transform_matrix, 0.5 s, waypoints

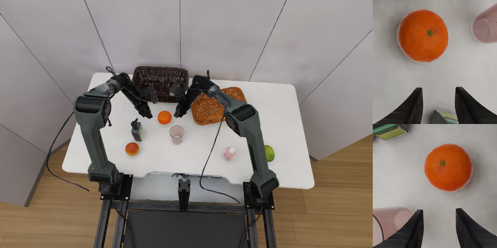R 347 55 107, -18 46 -87, 95 -16 -28, 32. L 331 192 104, -17 -42 -89, -87 -36 34, 32. Camera -189 -10 1021, 46 2 -89, 6 -100 1
right matrix: 0.270 0.946 -0.179 0.347 0.871 -0.161 0.464 0.055 0.410 -0.282 -0.867 0.107; gripper: 0.032
left matrix: 0.462 -0.870 -0.169 0.331 -0.831 -0.359 -0.425 0.192 0.309 0.337 -0.890 0.104; gripper: 0.032

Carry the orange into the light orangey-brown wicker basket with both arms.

right matrix: 0.252 0.947 -0.200 0.346 0.874 -0.134 0.467 0.061 0.415 -0.293 -0.861 0.103; gripper: 0.031
left matrix: 0.460 -0.868 -0.189 0.331 -0.830 -0.344 -0.440 0.185 0.317 0.359 -0.878 0.101; gripper: 0.031
